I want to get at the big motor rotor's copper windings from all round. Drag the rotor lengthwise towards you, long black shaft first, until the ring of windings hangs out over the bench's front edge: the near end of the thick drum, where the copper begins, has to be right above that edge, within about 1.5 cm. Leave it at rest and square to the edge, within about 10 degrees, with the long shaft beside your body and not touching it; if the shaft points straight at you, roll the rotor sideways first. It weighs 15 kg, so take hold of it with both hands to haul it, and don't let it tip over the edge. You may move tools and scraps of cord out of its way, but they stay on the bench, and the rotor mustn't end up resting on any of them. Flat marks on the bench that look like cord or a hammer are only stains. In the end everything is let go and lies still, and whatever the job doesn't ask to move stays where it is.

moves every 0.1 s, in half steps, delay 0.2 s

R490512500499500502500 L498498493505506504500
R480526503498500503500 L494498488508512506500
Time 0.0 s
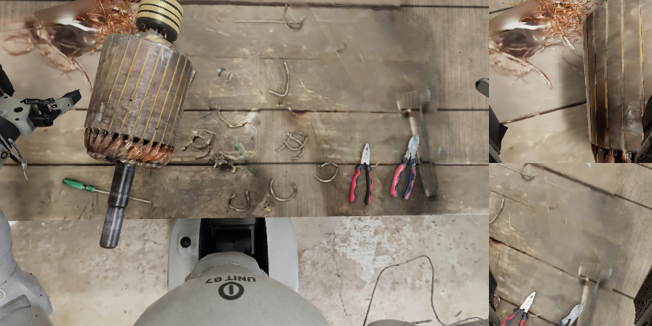C587 R609607292470558575592497538121e629614180 L413634293521556580597501475120e390644179

R466544504496500509500 L490498480513518510500e489490451
R455556506493500512500 L489498474519524512500e492490441
R468542503494500508500e500500490 L489504479510516510500
R465538503494500508500e503492492 L489506479511514509500
R455546506493500510500 L491498476517524513500
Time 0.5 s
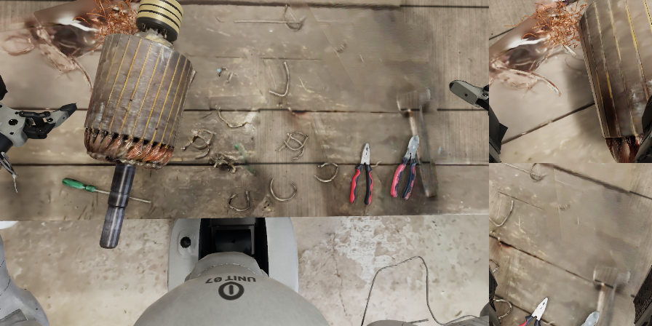C587 R603615293467559574592505538121e629617180 L412632289529549582591512461120e389644171

R465540503492498507500 L489504481510514507500
R464536505493498510500 L486504482510514507500
R451540511492500514500 L491502476516524512500
R462534506494500508500 L488504483511514509500
R462530506494500508500 L489504481512514507500
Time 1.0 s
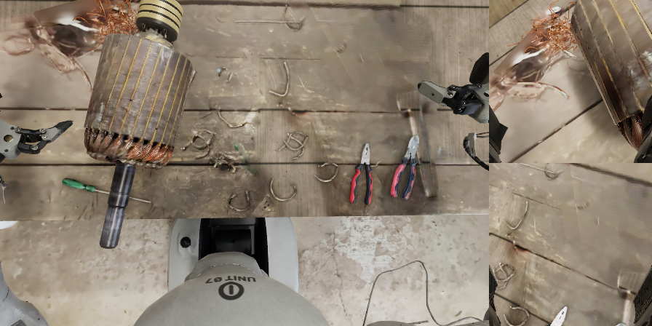C587 R593624295462559571592515537121e629615179 L411632284540542582580527447120e390644164

R450534512492500514500 L492502474517522511500e498490470
R462530506493500510500 L489504481510514507500e485478471
R466530509492500507500 L490508480510516510500
R449532514492500514500 L492506474517524513500
R468526508494500508500e494520521 L490510480510514507500e460438457
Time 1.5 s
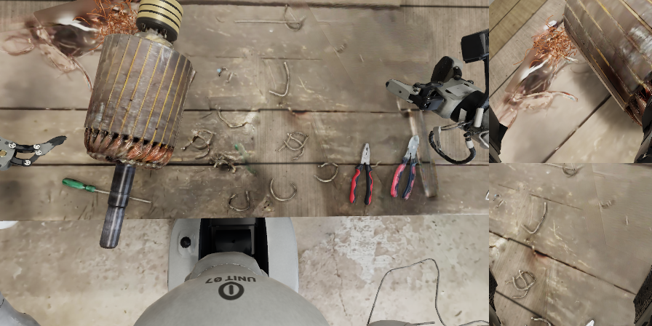C587 R582632298456559567590526536121e630611181 L409631279550535579568540439120e390642158

R457518513494500511500 L493516477507516510500e464438465
R448526518492502514500 L496514472515524514500
R455520513495498514500 L496512479508516509500
R455516513495498514500 L495512481508516509500e484468488
R447524517491502516500 L497510475517524513500e479456489
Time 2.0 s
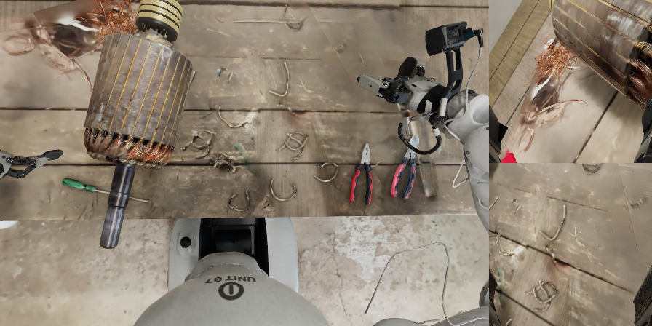C587 R571639301450559564586538533121e627618188 L409633273561530573552555435120e383630151

R456520512493500512500 L495512481510516507500
R456516514493500512500 L496514482508516509500
R447522520491500516500 L498512476517522513500e475446496
R456518512493498512500 L498510483511516509500e475444496
R456516514493500512500 L497520480507516510500
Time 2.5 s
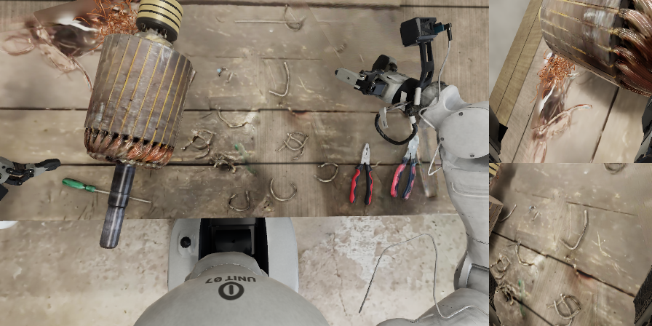C587 R560644304443556560581550530121e622627195 L409634268571526565534568435120e379623149

R444520520491502516500 L501518476515524514500
R455518513493500512500 L498514483511516509500
R456514514493500512500 L499516484511516509500
R445516523492502517500 L504518478516524512500e487476513
R453514515493500512500 L501514486510516510500
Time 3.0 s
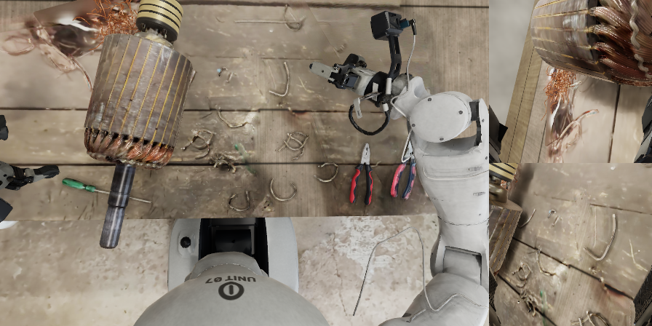C587 R548649308437554556575561526121e615634202 L409637263579526555516578440120e375615150

R456514514492500514500 L501518486510516510500
R443514522489500517500 L506518479516524512500
R453514515493500512500 L503514487511516509500
R455510516493500512500 L503514490511516509500
R445514523489502517500 L506518482517524513500
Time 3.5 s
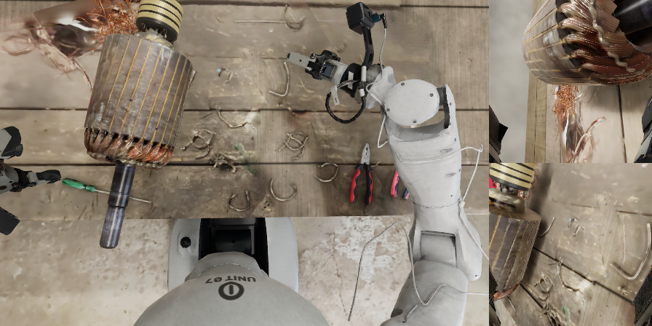C587 R535653313431549553566572521121e607640209 L410641258586528543498586449120e372611154

R453512515492500514500 L504514488511516509500
R455510516492500514500 L504514491511516509500e489478517
R445512523489502517500 L507518485517524513500e486472525
R453510515492500514500 L505518486510518510500
R455510516492500514500 L505520486511516509500
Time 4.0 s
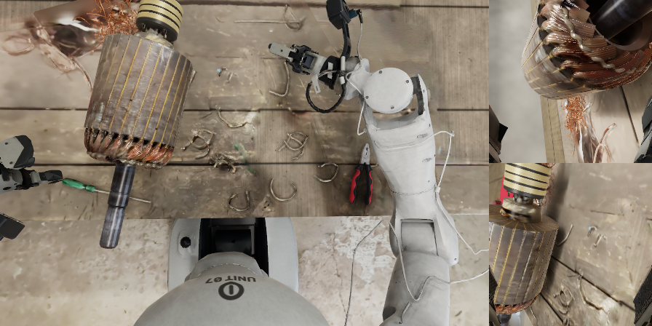C587 R523656317425544550557581514121e598644214 L412644254589531532481591464120e370608158

R443510525491500518500 L508522483516524512500
R452506516493500512500 L506514489511518509500
R454508518492500514500 L506514492513518510500
R443508525490502520500e441510521 L508520486517524513500e491470526
R455508516492500514500 L506514492511516509500e491470521
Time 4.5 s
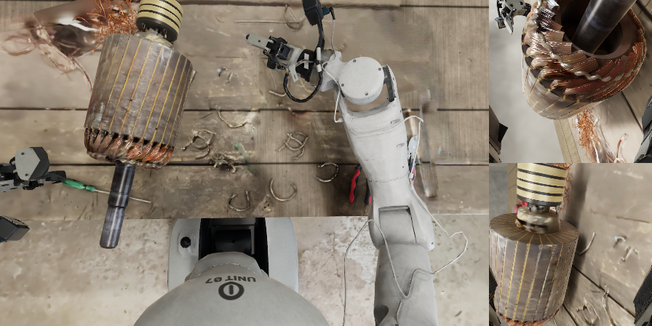C587 R511658322420537547546589508121e588647219 L413649251591536520468592479120e369604163

R459504517493500512500 L506518492508514509500
R459504521492502514500 L506520489513518510500
R454504518492500514500 L507516490513518510500
R474502511497500508500 L504508495506510505500
R480500510495500506500 L504506498506508505500
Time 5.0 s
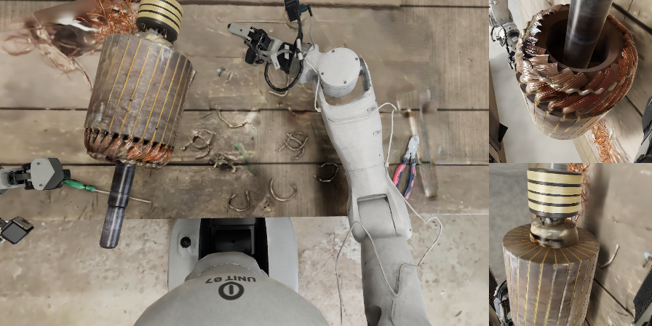C587 R499660326416530545534594501121e577648223 L415653248590543509457590497120e367599168

R477502510495502506500 L504508498506508505500
R476500509497500508500 L504506498506508505500
R482500507497500508500 L504506498506508505500
R487500507 L504504498506506502500e498486509
R488500506499500504500 L503504500504504501500e498486509
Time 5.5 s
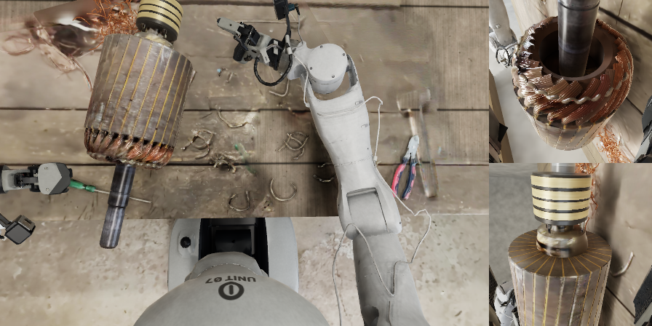C587 R493661328414526544528596497121e572647226 L416656247588546505453588506120e367598170

R488498506499500504500 L502506497502504504500
R488500506498500503500 L502506497503504502500
R490498507498500503500 L503502500504504501500
R494498505 L501504498
R496498502
